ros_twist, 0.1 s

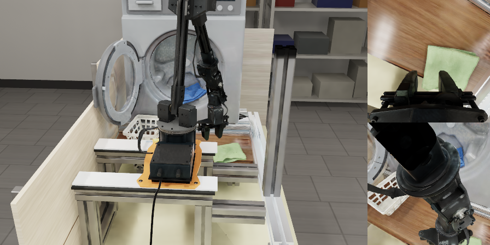R 172 -87 67, 3 0 -100, 47 -88 2, 34. Camera -897 -102 580, 91 9 -40, 9 -100 0

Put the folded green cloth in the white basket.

twist: {linear: {x: 0.002, y: 0.002, z: -0.024}, angular: {x: 0.01, y: 0.01, z: -0.24}}
gripper: {position: 0.035}
